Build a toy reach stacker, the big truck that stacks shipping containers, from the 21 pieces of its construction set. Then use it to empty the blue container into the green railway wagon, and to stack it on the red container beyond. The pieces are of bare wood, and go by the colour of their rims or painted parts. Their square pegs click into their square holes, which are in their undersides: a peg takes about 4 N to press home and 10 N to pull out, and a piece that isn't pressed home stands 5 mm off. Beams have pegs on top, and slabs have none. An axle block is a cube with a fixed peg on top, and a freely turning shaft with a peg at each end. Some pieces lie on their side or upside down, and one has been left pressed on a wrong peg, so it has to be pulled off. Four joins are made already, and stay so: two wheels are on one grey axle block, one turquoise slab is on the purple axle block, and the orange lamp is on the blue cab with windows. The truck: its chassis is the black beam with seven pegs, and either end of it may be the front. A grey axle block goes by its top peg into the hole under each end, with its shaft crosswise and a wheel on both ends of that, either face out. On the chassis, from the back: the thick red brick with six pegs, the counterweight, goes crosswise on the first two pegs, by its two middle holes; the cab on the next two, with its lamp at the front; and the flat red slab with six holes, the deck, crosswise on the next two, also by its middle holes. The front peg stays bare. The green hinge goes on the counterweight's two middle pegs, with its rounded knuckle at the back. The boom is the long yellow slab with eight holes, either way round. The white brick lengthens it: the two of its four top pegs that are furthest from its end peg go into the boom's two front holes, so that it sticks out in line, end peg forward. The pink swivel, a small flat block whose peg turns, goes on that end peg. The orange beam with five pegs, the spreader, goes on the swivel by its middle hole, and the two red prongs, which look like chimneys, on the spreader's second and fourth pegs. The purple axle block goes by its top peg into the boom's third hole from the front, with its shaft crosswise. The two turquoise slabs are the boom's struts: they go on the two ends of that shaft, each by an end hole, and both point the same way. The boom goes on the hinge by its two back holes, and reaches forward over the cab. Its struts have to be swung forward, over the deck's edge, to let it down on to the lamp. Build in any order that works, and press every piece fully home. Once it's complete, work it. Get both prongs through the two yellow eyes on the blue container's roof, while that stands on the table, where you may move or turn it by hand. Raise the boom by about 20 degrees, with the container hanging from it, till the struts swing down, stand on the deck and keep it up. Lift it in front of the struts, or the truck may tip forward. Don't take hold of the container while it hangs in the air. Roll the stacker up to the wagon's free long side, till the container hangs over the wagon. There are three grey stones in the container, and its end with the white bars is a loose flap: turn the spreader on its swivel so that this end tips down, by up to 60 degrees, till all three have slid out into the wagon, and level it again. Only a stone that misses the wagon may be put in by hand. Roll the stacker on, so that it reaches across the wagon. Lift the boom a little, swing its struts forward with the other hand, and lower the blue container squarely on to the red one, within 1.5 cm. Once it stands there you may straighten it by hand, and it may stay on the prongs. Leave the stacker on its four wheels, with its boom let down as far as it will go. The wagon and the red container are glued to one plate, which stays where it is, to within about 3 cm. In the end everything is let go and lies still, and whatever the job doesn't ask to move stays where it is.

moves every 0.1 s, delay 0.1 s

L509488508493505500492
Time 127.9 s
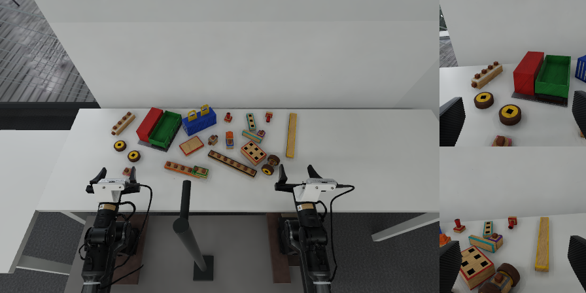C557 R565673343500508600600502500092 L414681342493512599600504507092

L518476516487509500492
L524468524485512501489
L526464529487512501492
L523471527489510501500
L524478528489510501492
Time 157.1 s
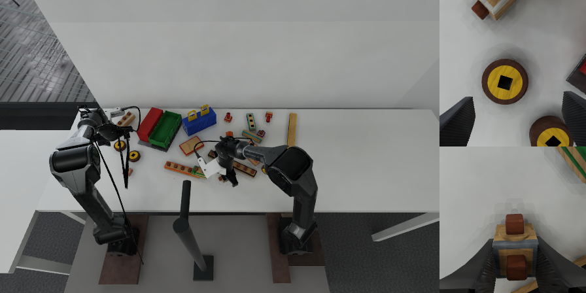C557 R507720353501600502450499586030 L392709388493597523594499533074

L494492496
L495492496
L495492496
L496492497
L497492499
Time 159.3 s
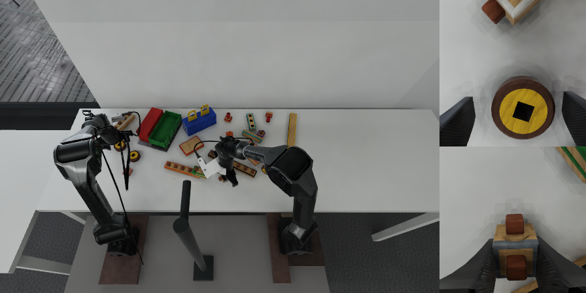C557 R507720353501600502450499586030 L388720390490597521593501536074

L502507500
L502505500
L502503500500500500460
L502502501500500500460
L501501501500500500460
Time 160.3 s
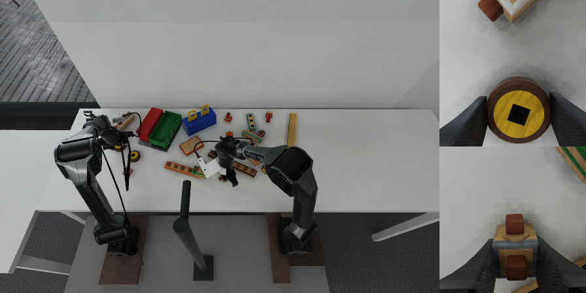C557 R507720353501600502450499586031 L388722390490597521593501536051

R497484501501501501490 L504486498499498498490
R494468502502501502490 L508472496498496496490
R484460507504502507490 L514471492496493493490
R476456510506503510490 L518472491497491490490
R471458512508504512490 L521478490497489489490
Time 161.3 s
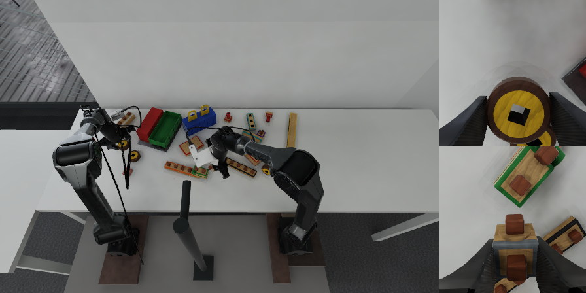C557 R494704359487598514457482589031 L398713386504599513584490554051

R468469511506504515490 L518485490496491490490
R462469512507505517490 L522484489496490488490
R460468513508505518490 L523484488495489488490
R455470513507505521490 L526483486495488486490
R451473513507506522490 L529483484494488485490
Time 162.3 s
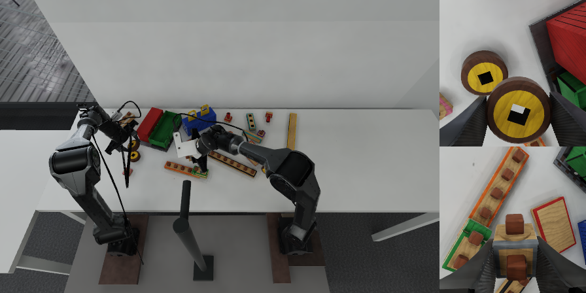C557 R474696364464590525472464589031 L415704380528596510556476579051

R488481506503501508490 L540481478491483478490
R489481507504501507490 L541481478491484478490
R491484505503501506490 L541480478491484477490
R494487504503500504490 L541480478491484477490
R497491502502500503490 L542479478490484476490
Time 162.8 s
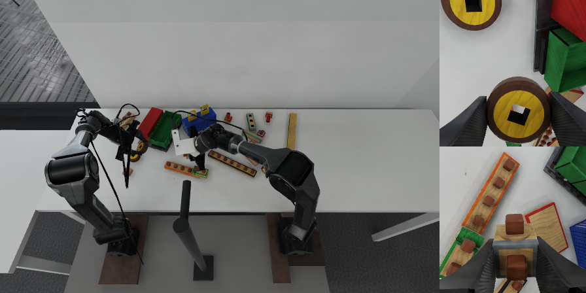C557 R472693366460588527475461589031 L427698374545588513528472592051

R499494501 L543479478490484476490
R499496500 L543479479490485476490
L543479479491485475490
L543478481491484475490
L542478482491484475490
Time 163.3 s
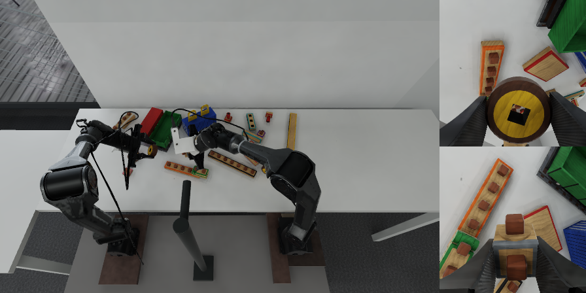C557 R471691366459587528476460589031 L440693367561577518499477597051

L541478484492483475490
L541478484492483475490
L531482489493489480490
L528483491494490481490
L528483492494491482490
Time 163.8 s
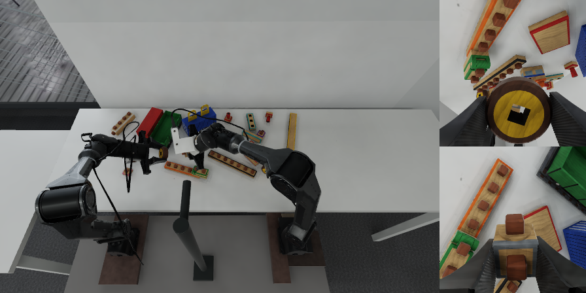C557 R471691366459587528476460588031 L451688363570566528475485596051

L528483492494491482490
L524485494494493483490
L521488497496496486490
L520491500496498488490
L520492501497500489490
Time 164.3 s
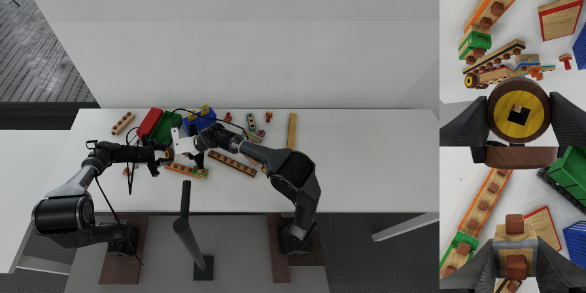C557 R471691366459587528476460588031 L457686361572560534465490593051

L519493501497500490490
L518494501496500490490
L518495501496500490490
L517495500495500490490
L514496499495501491490
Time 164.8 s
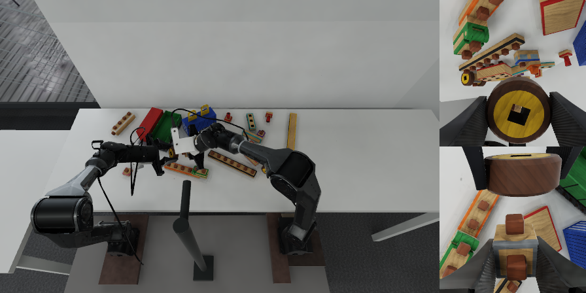C557 R471691366459587528476460588031 L461685362573559535464489592051

L511495499495501491490
L510495499495501491490
L510495499496501491490
L510494498496501491490
L509494497497502492490
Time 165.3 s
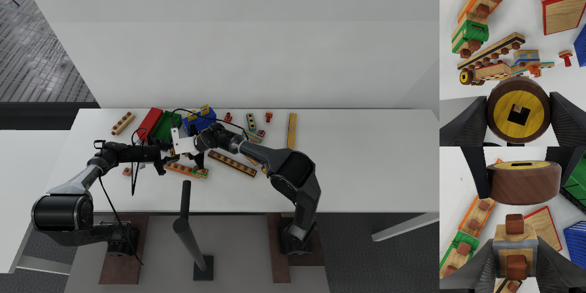C557 R471691366459587528476460588031 L461686363574558535462492592051

L507495496497502494490
L505496497498502496490
L502497498
L501498500
hold
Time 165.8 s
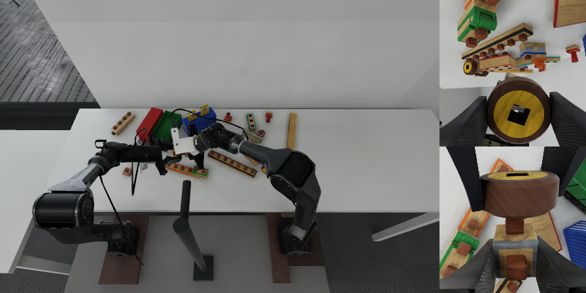C557 R471691366459587528476460588031 L463685362577555532464497593051

hold
hold
L502501501500500499490
L504503501498499498490
L505505501498499498490
L504504499
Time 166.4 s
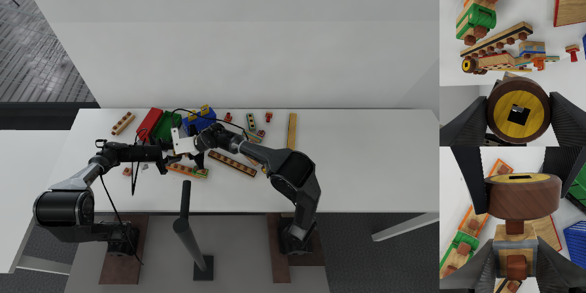C557 R471691366459587528476460588031 L464685363578553532462499593051

L503504499
L503504499
L504504500
L504505500
L505505499
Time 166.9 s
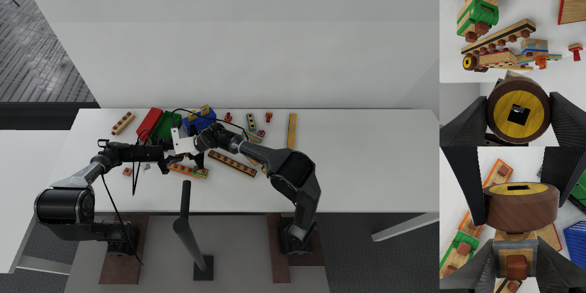C557 R471691366459587528476460588031 L466685363579553531463500593051

L503504499
L502503499
L502503499
L501503499
L501502499
L501502499
L501502499
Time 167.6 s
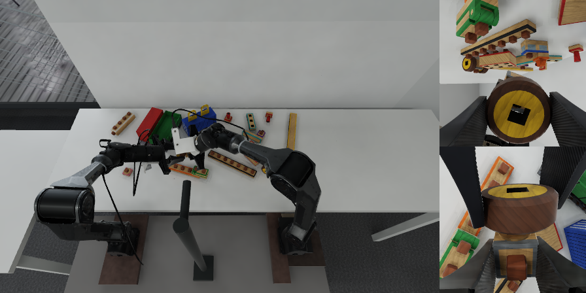C557 R472692366459587528476460588031 L466686363578553532462500593051

L501502499
R498498500 L500502499
R498498500
R498498500
R498498500
R498498500
R498498500 L496500498
R498498500 L492498497500501500490
R499499500 L492499498501501500490
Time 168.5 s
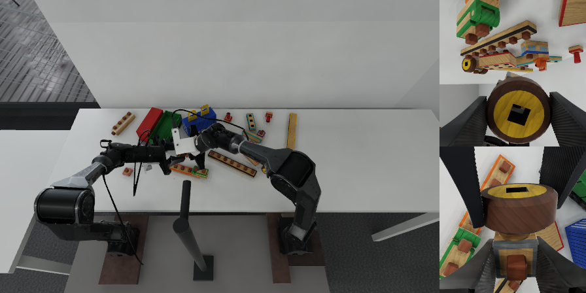C557 R472692366459587528475460588031 L466686363578554532462500592051

L494500498503502501490
R502501500 L498499498504502501490
R503502501 L499499498504502501490
R503502501 L501498500503502500490
R503502501 L502497502
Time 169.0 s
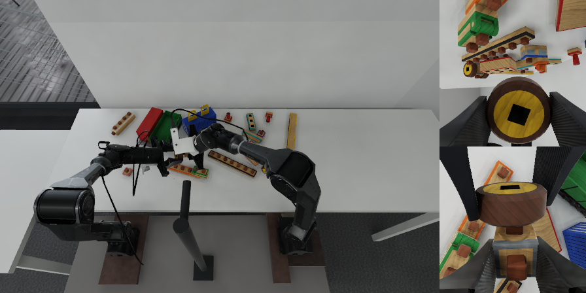C557 R471691366458586528476460588031 L464687362577554533464496593051

R503502501 L503497502
R503501501 L504497502
R502501500 L505496501
L506496498
L505495499
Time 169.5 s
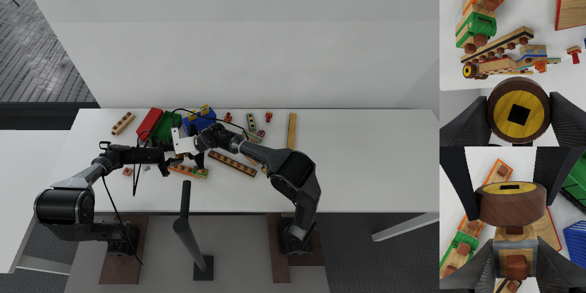C557 R471691366459587528476460589031 L465688362577555533464495593051

L505494500
L503494501
L503494501
L502495501
L502496501
L502497501
L502498500
L501498500
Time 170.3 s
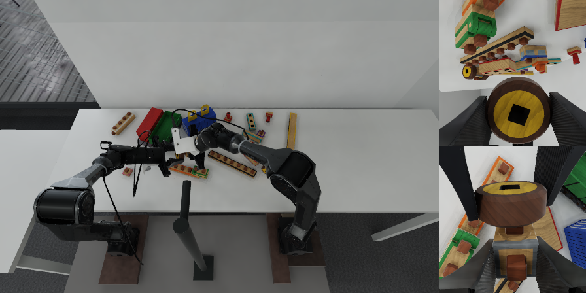C557 R472691366459587528476460588031 L465688362577555534464494593051

L501499499
L502498499
L502498498
L502497498
L503496498
L503495499
L503494499
L503495500
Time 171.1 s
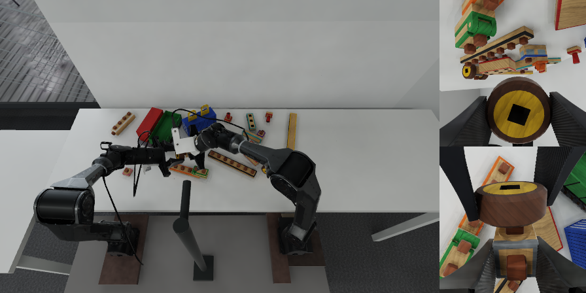C557 R472692366459587528476460588031 L465688362577554534463495593051

L503496501
L503496500
L503496500
L503496501
L503496501
L503496500
L503496500
L503497500
L502498500
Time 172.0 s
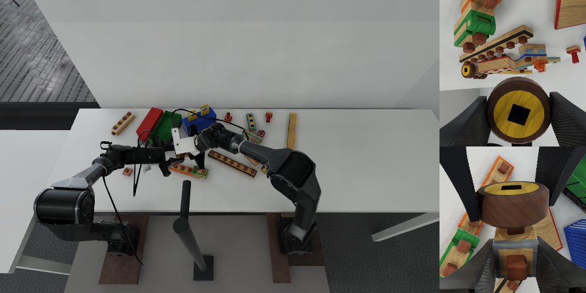C557 R472692366459587528475460588031 L466687363577554534463494593051

L502499499
L502499498
L502499498
L501499498
L501499498
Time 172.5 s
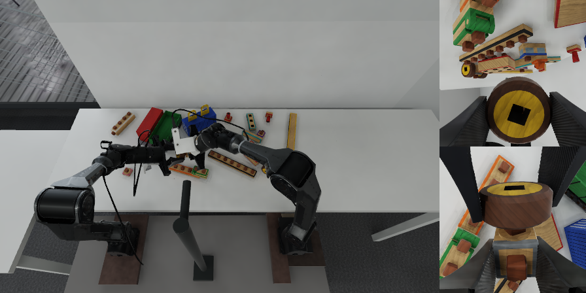C557 R472692366459587528475460588031 L466687363577554533464495593051

hold
hold
hold
L498499499
L495498498
L492498498
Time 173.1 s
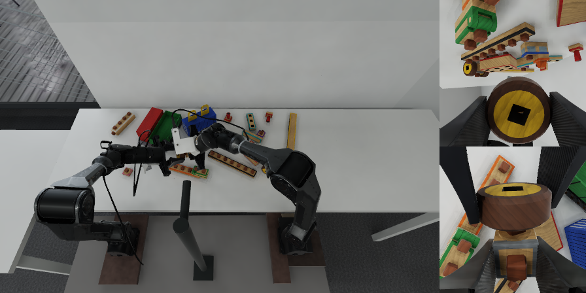C557 R472692366459587528475460588031 L466687362578553532465495593051

L490498498
R501500502 L489497499
R503501503 L491498500
R504502503 L493499501
R505503503 L494500502501497501490
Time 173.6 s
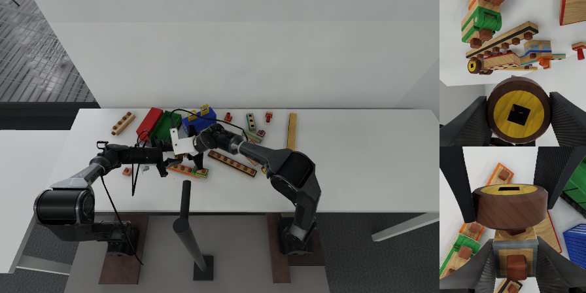C557 R470691365458586528476460588031 L465686361579553531466496594051

R505503502 L494500502501497501490
R504503502 L494500502501497501490
R504503501 L494501502
R503503501 L495502502
R503502501 L497503501
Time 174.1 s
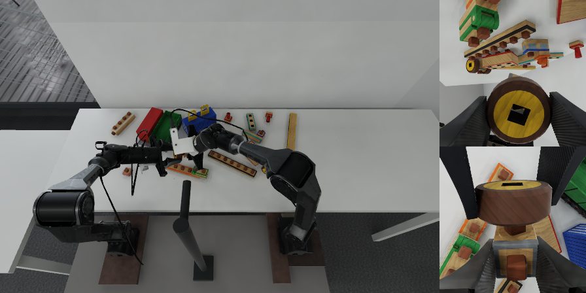C557 R470691365457586528476460588031 L464685361579552532465495594051

R503502501 L498502501
R503502500 L498502501
R503502500 L499501502
R502502500 L499501501
R502502500
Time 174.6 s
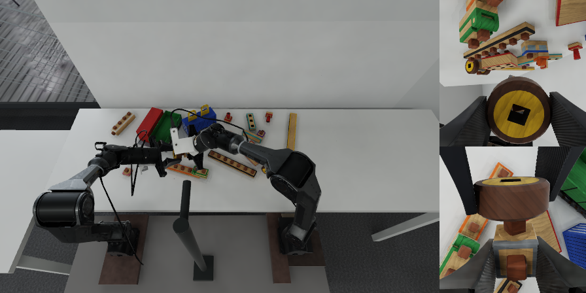C557 R470691365458586528476460588031 L463686361578553533464495593051

R501502500
R501501499
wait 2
L501499500505502503490
L501498500510504506490
L502497500515505508490
L502497500517506508490
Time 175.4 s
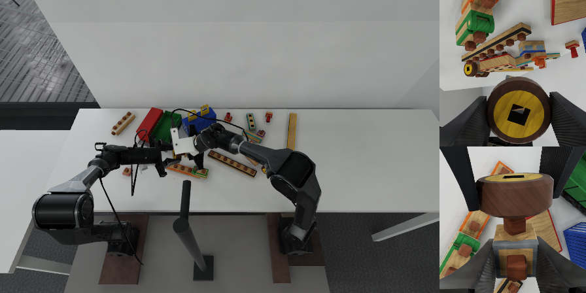C557 R471691365458586528476460588031 L463685361577554535467486593051

L503498501515506507490
L504498503513505506490
L504499503509503504490
L502499502505501502490
L503499503
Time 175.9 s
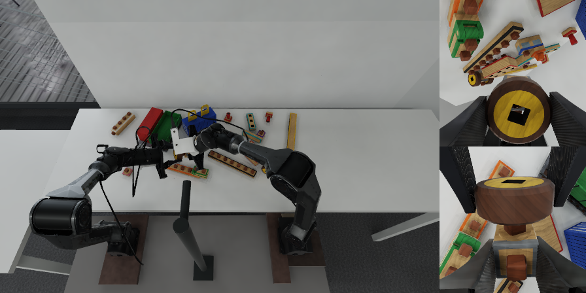C557 R471691365458587528476460588031 L464685361575554538475470592051

L504499504
L505500502
L505500501
L504500501
L502501501
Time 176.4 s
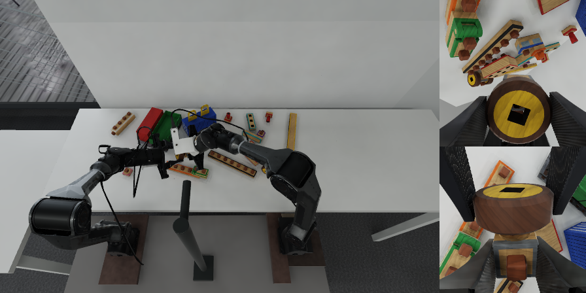C557 R471691365458587528476460588031 L466685361575554539475469592051

L501500502
hold
hold
hold
hold
hold
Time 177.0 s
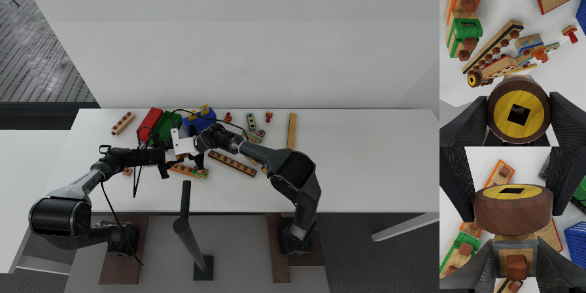C557 R471691365459587528475460588031 L466685361575554539475469592051

L497498500
L493497499
L493498500501501500490
L495500500
L498500499502502501490
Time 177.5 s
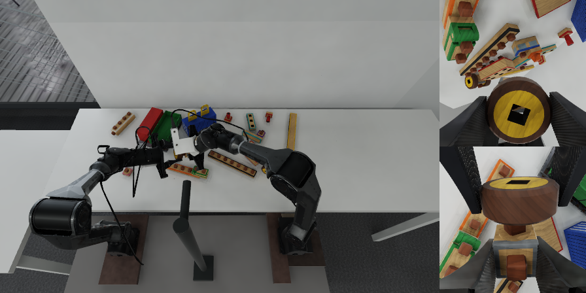C557 R471691365459587528475460588031 L464685362574554541474468591051

L499501498502502501490
L501501499
L502501500
L503501500
L503502501
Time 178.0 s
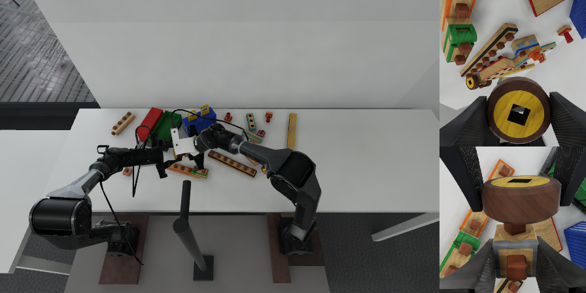C557 R471691365459587528475460588031 L464685362574553540476465591051

L503501502
L503499503
L502500502
L500502502499501499490
L499504501
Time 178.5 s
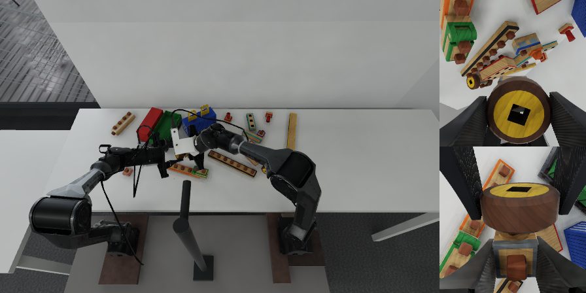C557 R471691365459587528475460588031 L465685362574554540476466591051

L499504499
L500503497
L500503496499500500490
L501503494
L502502493
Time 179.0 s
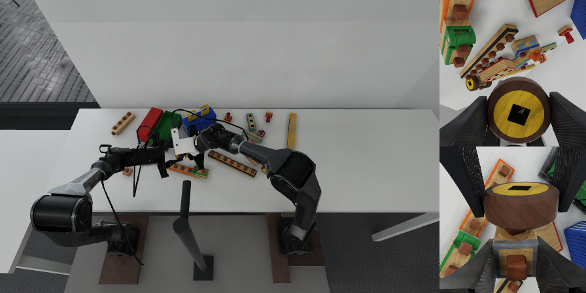C557 R471691365459587528475460588031 L465687362574554540476465591051

L503499494
L503496496
L503495497
L502494498
L502494499
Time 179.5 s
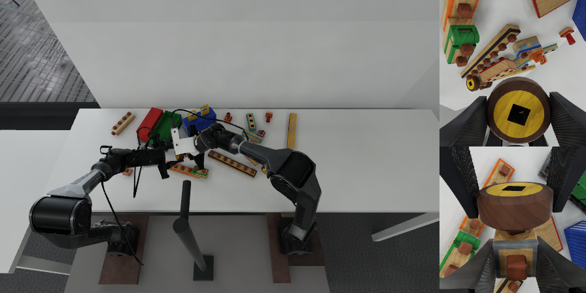C557 R471691365459587528475460588031 L466686362574554540475467591051

L502494500501502500490
L501495501
L500496502
L500499499
L501503497
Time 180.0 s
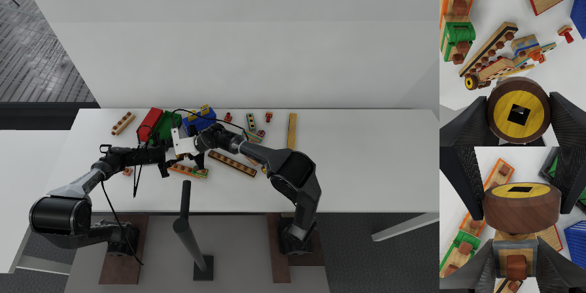C557 R471691365459587528475460588031 L466685363574554541475466590051

L501503496
L500503496
L500503496
L500502497
L501502497
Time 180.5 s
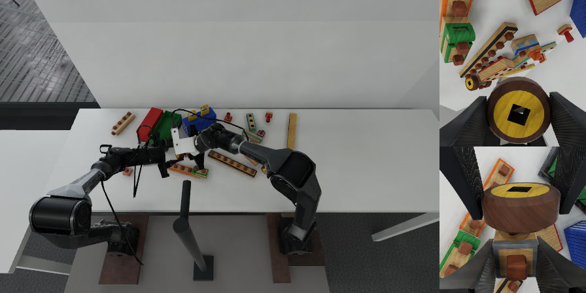C557 R471691365459587528476460588031 L466686362574554541476465590051

L501502497
L501502497
L500501498
hold
hold
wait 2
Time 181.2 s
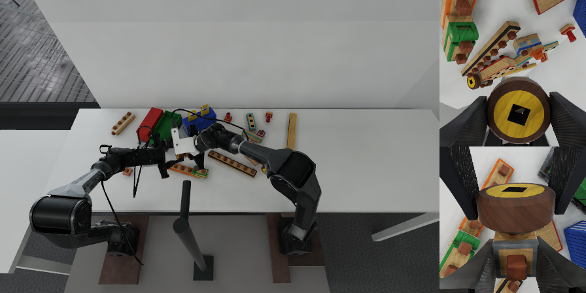C557 R471691366459587528476460588031 L466686362575554540476466591051

L497499499
L495498498
L493498498
L492496497
L493496497
L496496498
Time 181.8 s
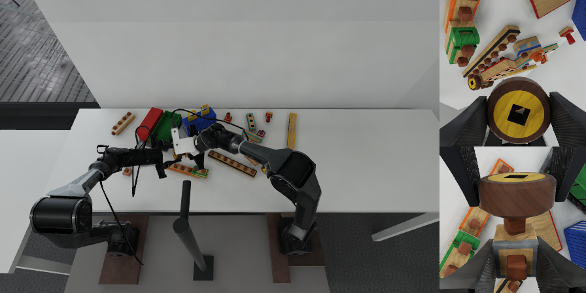C557 R471691366459587528476460588031 L463686361574554539476466591051

L499496498
L500496499
L500496499
L500496499
L500497499
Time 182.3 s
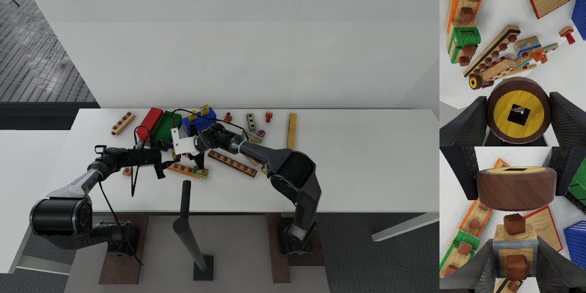C557 R471691366459587528476460588031 L463685361574554539477466591051

hold
hold
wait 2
L503499501497498499490
L505498502495497498490
L507497502494496498490
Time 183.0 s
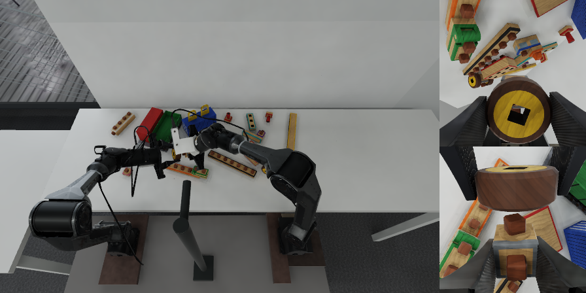C557 R471691366459587528476460588031 L463685360575554538475469592051

L505497504497497499490
L502498505
L501499507
L502499508
L504500506
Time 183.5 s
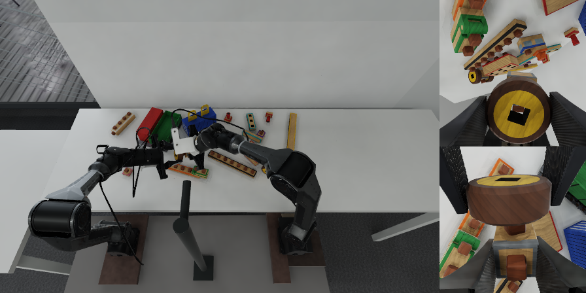C557 R471691366459587528476460588031 L465684360575554537473473593051

L504501505
L503501505
L501501505
L500501505
L499501505
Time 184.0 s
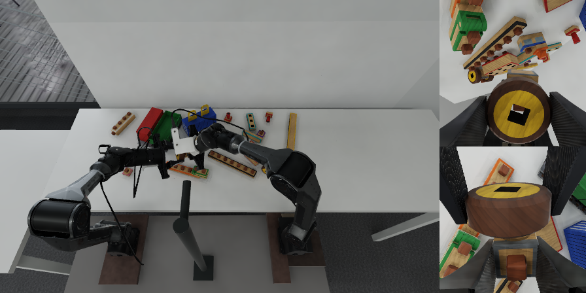C557 R471691366459587528476460588031 L466684360575554538473473592051

L499501505
L499501504
L500501503
L500501502
hold
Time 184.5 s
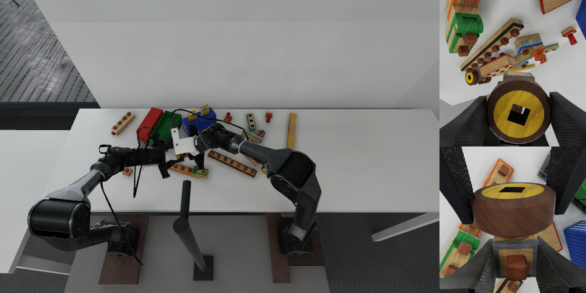C557 R471691366459587528476460588031 L466685361574554539472472592051

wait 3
L496497500
L493495499
L493498499499501499490
L496501497498501498490
L499502496497501498490
